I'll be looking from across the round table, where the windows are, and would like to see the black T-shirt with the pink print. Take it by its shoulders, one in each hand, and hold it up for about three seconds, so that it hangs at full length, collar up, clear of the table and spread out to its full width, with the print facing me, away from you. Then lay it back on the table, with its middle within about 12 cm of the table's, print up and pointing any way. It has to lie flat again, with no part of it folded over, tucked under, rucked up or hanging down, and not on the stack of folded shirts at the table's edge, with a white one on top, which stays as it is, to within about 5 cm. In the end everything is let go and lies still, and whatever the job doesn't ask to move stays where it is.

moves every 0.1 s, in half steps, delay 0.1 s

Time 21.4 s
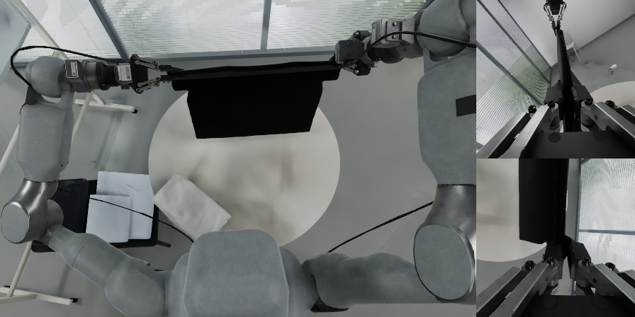C568 R555652375467583545493450586010e580610255 L464653369598515515506550414009e369686282

hold
hold
hold
hold
hold
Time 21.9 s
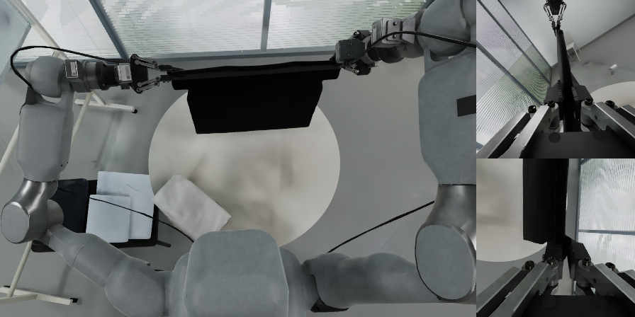C568 R555652375467583546494450586010e581610255 L464653369598515515506550414009e369686282

hold
hold
hold
hold
hold
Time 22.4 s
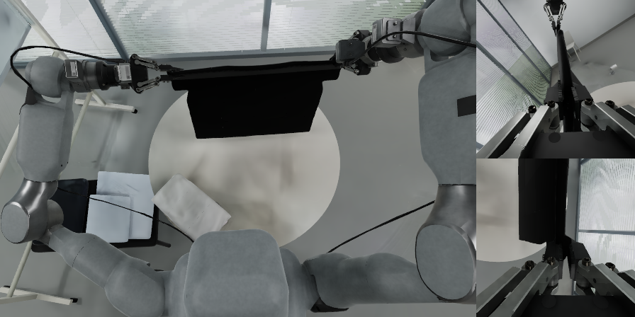C568 R555652375467583546494450586010e581610255 L464653369598515516506550414009e369686282

hold
hold
hold
hold
hold
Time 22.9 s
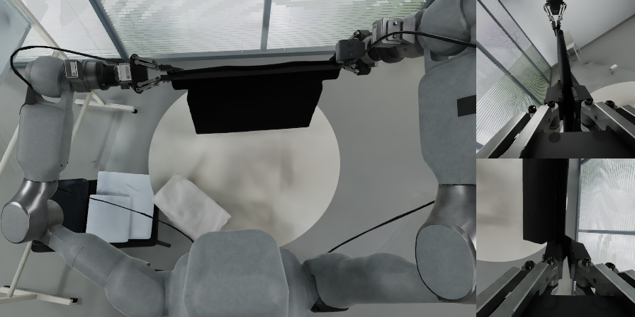C568 R555652375467583546494450586010e581610255 L464653369598515516506550414009e369686282

hold
hold
hold
hold
hold
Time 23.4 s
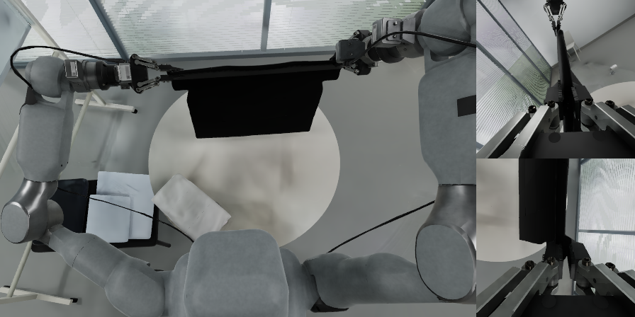C568 R555652375467583546494450586010e581610255 L464653369598515516506550414009e369686282

hold
hold
hold
hold
hold
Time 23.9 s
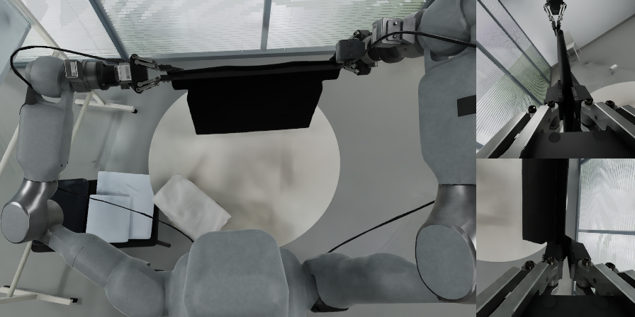C568 R555652375467583546494450586010e581610255 L464653369598515516506550414009e369686282

hold
hold
hold
hold
hold
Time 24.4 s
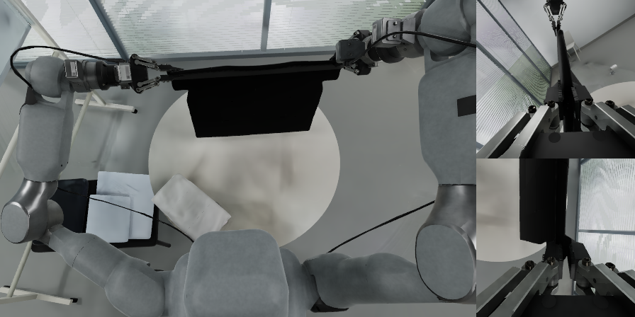C568 R555652375467583546494450586010e581610255 L464653369598515516506550414009e370686282

hold
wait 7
R491500513 L491498511
R483500529504498500492 L484498523504498500491
R469500552510496501492 L470498542510496501491
R462500565512496501492 L463498551514496501491
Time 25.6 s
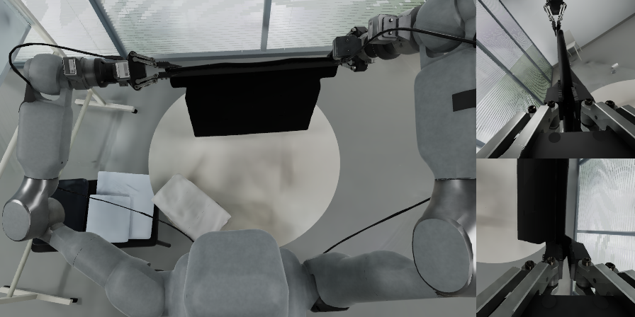C568 R553652381466581548493447584010e580611260 L461653373597515517506553416009e371685284

R454506584516494501492 L454502568516492499491
R449508602520490502492 L451506578518490502491
R452518608520488502492e501524576 L455514580518490502491
R458522611520488502492e505530581 L461518577520488502491
R462528611520488506492 L469526574518486502491
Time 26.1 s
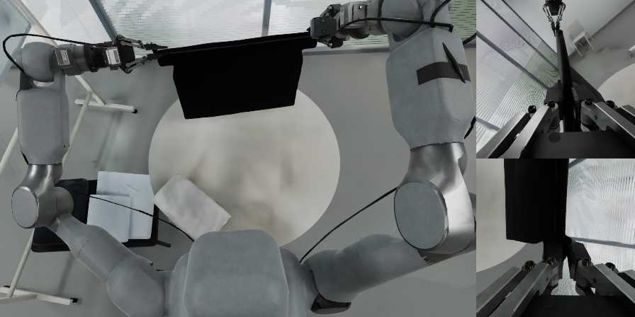C568 R541654406461571558487433573010e578615275 L451655392595513527511567427009e375685291

R466534611518488506492 L476530570518486504491
R474540610518486504492 L484538565518486504491
R476540610520486504492 L487542561520486504491
R489558583520484506492e522558568 L504560526518486506491
R499574556519482508492e540556548 L518574496518482506491
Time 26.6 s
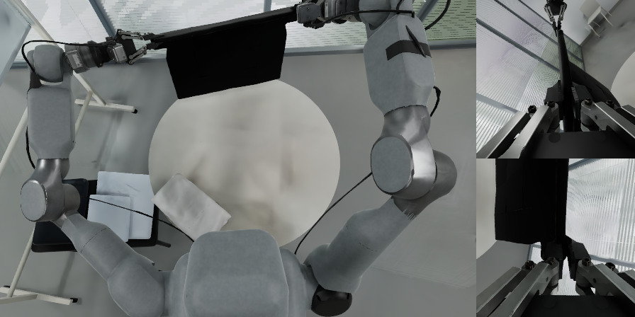C568 R535664433450558564481420557010e579624292 L447664408590510543519580443009e375688289

R515572491509488507492 L533576439510490505491
R528568438500494502492 L543572401502496504491
R536552415498494502492e578494431 L548560390500498502491
R540556413e588508429 L552562390498498502491
R537558419500496502492 L549568396
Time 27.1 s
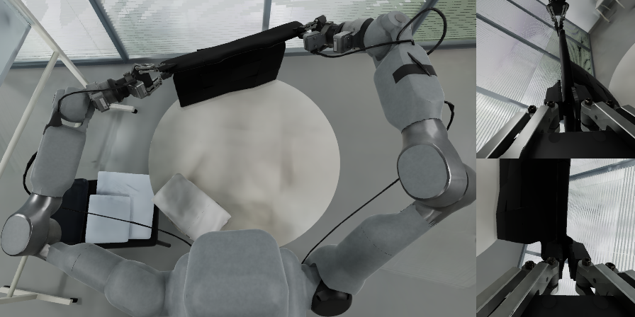C568 R541680421443554562478417552010e593629287 L456679389586509551522583449010e364695268

R535564419500496502492 L549572398498498502491e476514410
R539570423498496502492 L551574402498496502491e481510414
R541572425e583548445 L553576402
R541572427498496502492e587562443 L552580406498498500491
R536572429 L550582408
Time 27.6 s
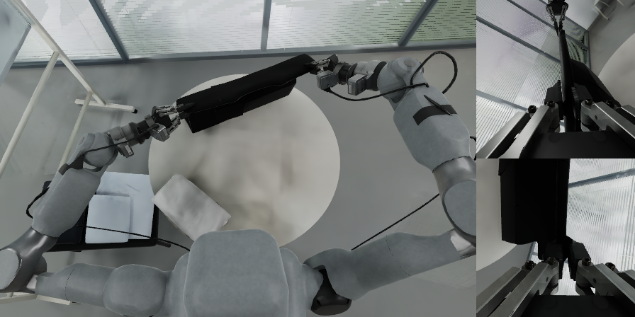C568 R550696404441554560476417551010e610635273 L466694368584509554523583450010e359696249

R536572431498498500492 L550586410494498499491
R538576431496498500492 L550586412494498499491
R538576433496498500492e565584445 L550590412492500499491
R538578433496498500492e565600441 L550592414492500499491
R536576437496498502492 L549592418492498497491
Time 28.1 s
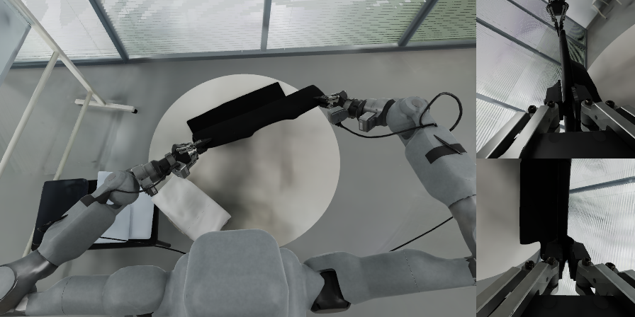C568 R561716386440557556473419552010e626651259 L478714348582509556525582449010e358693237

R535576439496498500492 L549592418490498495491
R537578439494498499492 L547594418488500497491
R537580439494498497492e516542453 L549596420488500497491
R535568449496500498492e507518464 L544582432488498495491
R528554458496500500492 L537572439488500495491
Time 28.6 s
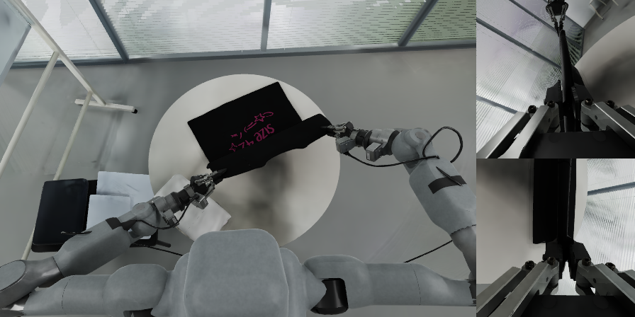C568 R571740369440560552471422556010e634666247 L490738328581511558529579446009e358695238

R521538470 L528552454492500497491
R516532475496500498492 L521540466492500497491
R509514487 L512522479
L507510489
R500494502 L502502496
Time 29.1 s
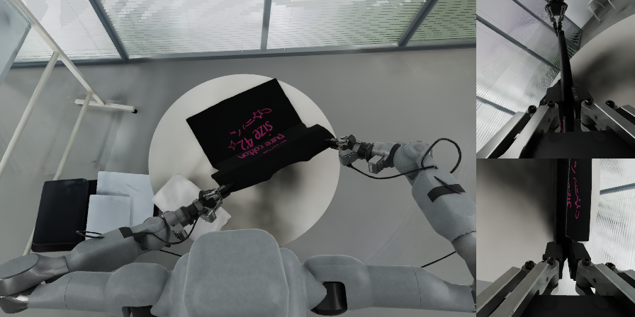C568 R575747363440562550470424558010e633665244 L494746322581511558530577443009e359700241

R500494502 L502502496
R500496502 L502502496
R500496502 L502502496
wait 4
L502500498500500500521
L502502498500500500521
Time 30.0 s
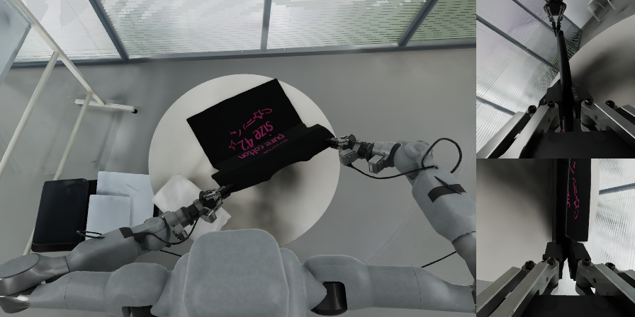C568 R575746364440562551470424557010e633665244 L494746322581511558530576443012e359699241

L501506492500500502537
L501510488500500504525
L492508481498500504527
Re504516496 L482504476498500504516
R505512490506498505492e503512488 L463494469500500502509
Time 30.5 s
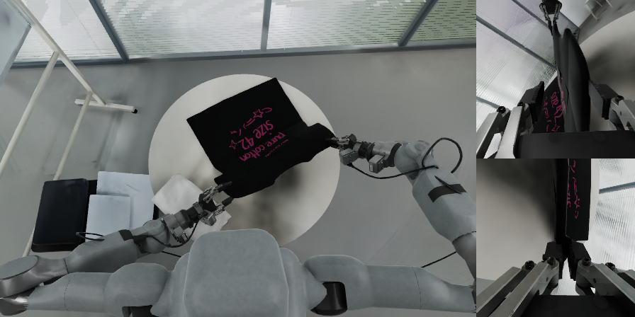C568 R575746364440562551469424557009e633665244 L492748318581514557528576442059e359696238

R512526483509498507492 L447486463
R523550466513498509492 L436488476500496500500
R530558460519498512492 L433490488500494498500
R532572457517500512492 L432492492502492498500
R528572460517500512492 L430496496502490498500
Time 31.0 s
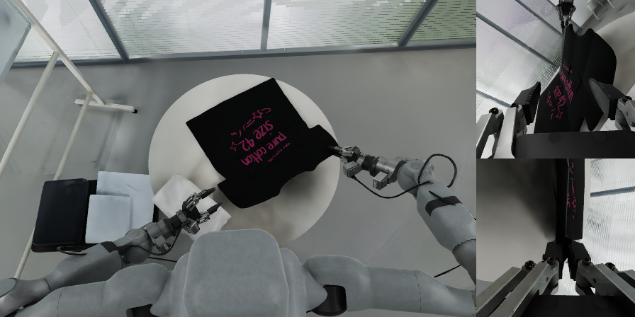C568 R579754358435549558474414544010e634667241 L479745313580512559531576443061e360682226

R523576464519500514492 L432494494502492498500
R521580468519500514492 L432494494502492498500
R516574475513500509492 L440496495500492498500
R512564481509502507492 L450498496500494498500e511464491
R509544487510502505492 L462498497e508472501
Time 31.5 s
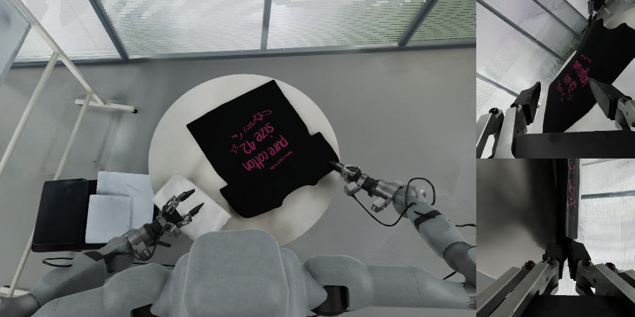C568 R584771351430530565485405527010e636678245 L462742311575508565538576447061e363671217

R507538489506500505492 L472502498502498500500
R504522496 L486500499
R502514498 L494502499
R500504498
R500504500
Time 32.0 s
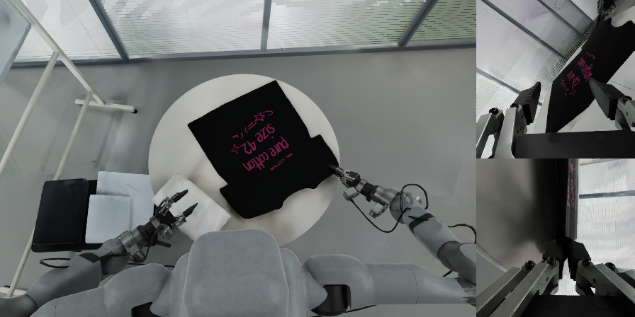C568 R585776350429526566487404524010e637683247 L459742311575507566538576448061e364668217

R500504500
R498504500
R498504498
hold
hold
hold
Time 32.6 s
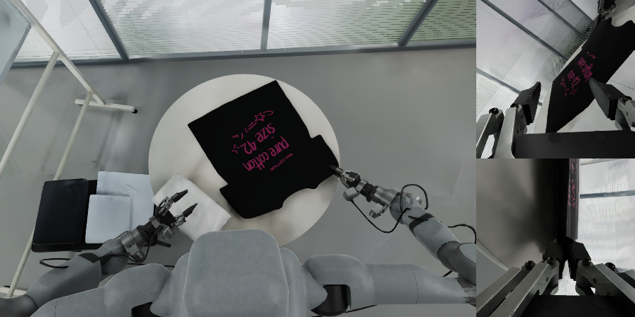C568 R585776349429527566487404524010e637683247 L458742311575507566538576448061e364668217

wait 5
R500502500500500500514
R500502500500500500514
R507504495500500500519
R513504491500500500512
R526508480500502498509
R534510473
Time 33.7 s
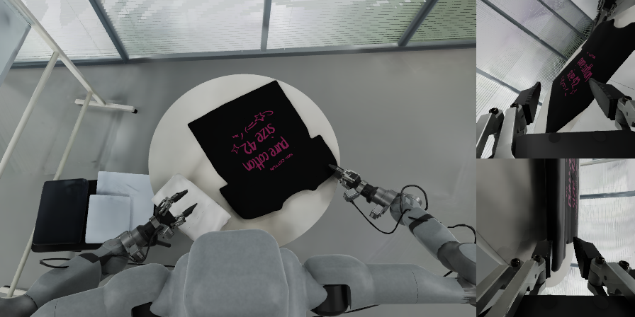C568 R586777348429526566487404524030e637682247 L458742311575507566538576448061e364668217

R550510458
R559506451
R567492444498500500513
R567478442498500500513
R547486466498502498510
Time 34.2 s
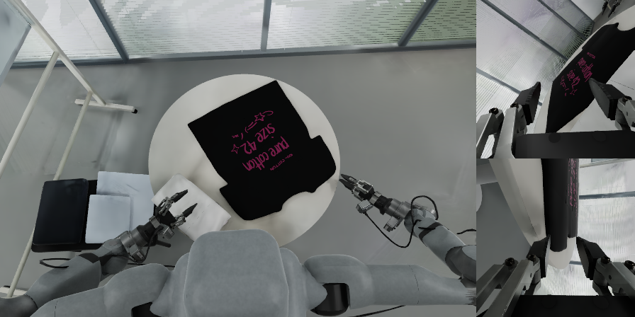C568 R599775335429525565487404523042e636678246 L458742311575507566538576448061e364668217

R519500490e497486508
Re499494510
hold
hold
R504496502
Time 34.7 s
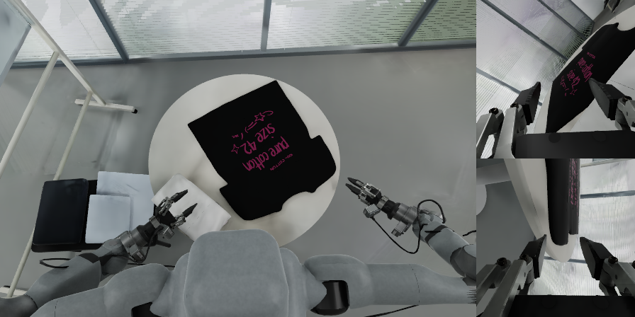C568 R601775334429527566487404525045e636675247 L458742311575507566538576448061e364668217

hold
hold
hold
hold
hold
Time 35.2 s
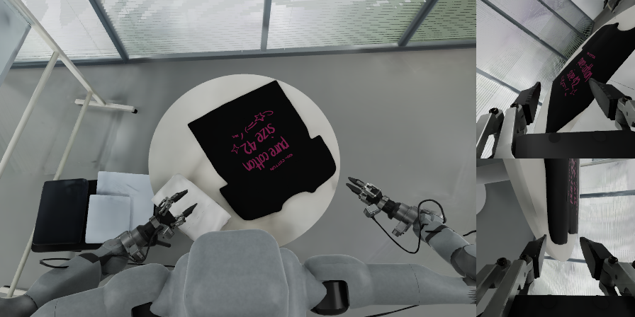C568 R602775334429527566487404524045e636674247 L458742311575507566538576448061e364668217

hold
hold
hold
hold
hold
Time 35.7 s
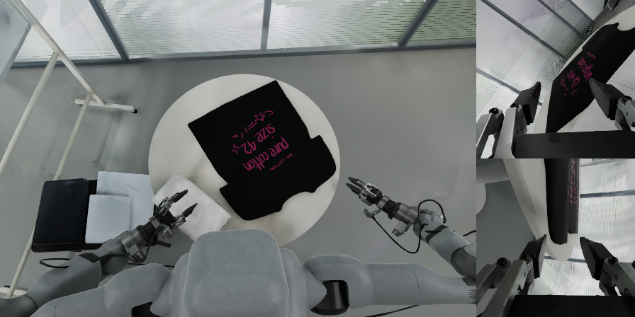C568 R602775334429527566487404524045e636674247 L458742311575507566538576448061e364668217

hold
hold
hold
hold
hold
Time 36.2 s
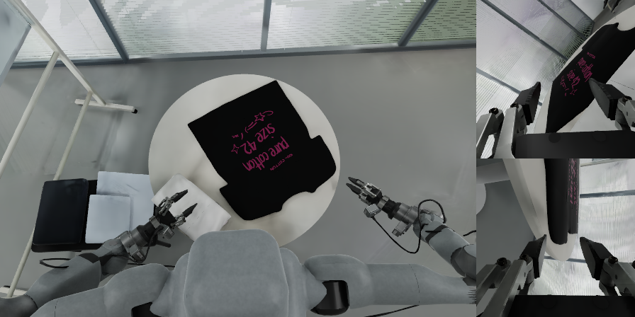C568 R602775334429527566487404524045e636674247 L458742311575507566538576448061e364668217

done
